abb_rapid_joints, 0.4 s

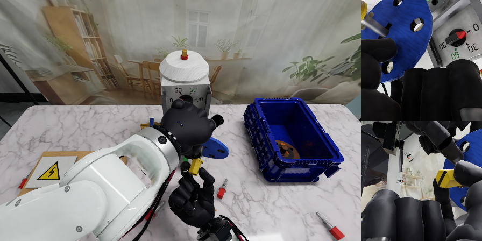R joints -103 -73 58 -91 96 7 35, 373 -43 241, 57 -21 79, -39 -92 4, 16, tips -10 -144 194, -1 -160 186, -30 -138 95, -13 -136 83, 2 -128 80. L joints 56 -57 -31 -124 73 21 -35, 417 -59 289, 18 -36 -91, 90 -31 30, 5, tips -22 161 178, -15 160 173, -29 139 86, -18 136 76, 1 130 70. Camera 166 -11 624, 68 0 -73, 0 -100 0
T_ROB_R: MoveAbsJ [-102.8,-73.0,58.0,-90.5,95.7,7.3,34.8], vmax, fine, tool0;
T_ROB_R: g_MoveTo 16.4;
T_ROB_R: Set_thumb [-10.2,-143.7,194.1];
T_ROB_R: Set_index [-1.4,-160.4,185.6];
T_ROB_R: Set_middle [-29.7,-137.6,94.6];
T_ROB_R: Set_ring [-13.3,-136.5,82.5];
T_ROB_R: Set_little [1.9,-128.4,80.2];
T_ROB_L: MoveAbsJ [56.2,-56.9,-30.8,-124.4,73.0,20.7,-34.8], vmax, fine, tool0;
T_ROB_L: g_MoveTo 4.6;
T_ROB_L: Set_thumb [-22.0,160.8,178.0];
T_ROB_L: Set_index [-15.0,160.3,172.6];
T_ROB_L: Set_middle [-29.0,139.1,85.7];
T_ROB_L: Set_ring [-17.9,136.1,75.8];
T_ROB_L: Set_little [1.0,130.4,69.7];

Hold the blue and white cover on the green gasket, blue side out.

T_ROB_R: MoveAbsJ [-101.5,-72.9,58.6,-90.2,96.5,8.2,34.0], vmax, fine, tool0;
T_ROB_R: g_MoveTo 0.0;
T_ROB_R: Set_thumb [-10.4,-143.8,194.1];
T_ROB_R: Set_index [-1.5,-160.6,185.7];
T_ROB_R: Set_little [1.8,-128.5,80.1];
T_ROB_L: g_MoveTo 0.0;
T_ROB_L: Set_thumb [-22.3,161.5,177.6];
T_ROB_L: Set_index [-14.9,159.9,172.4];
